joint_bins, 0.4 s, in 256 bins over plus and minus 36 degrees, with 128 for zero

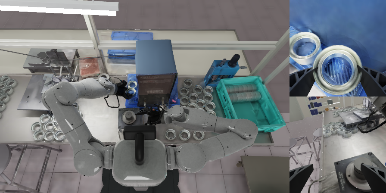R joints 10 -18 -33 -137 77 8 17, 252 23 194, 7 92 -39, 98 -14 -17, 80. L joints 141 63 -109 -99 -117 0 -20, 491 78 122, 32 -59 -74, -81 -57 10, 67. Camera -155 -14 1159, 51 -1 -86, 0 -100 1

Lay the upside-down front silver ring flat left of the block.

125 117 130 130 129 123 118 255 128 112 131 132 124 129 104 179
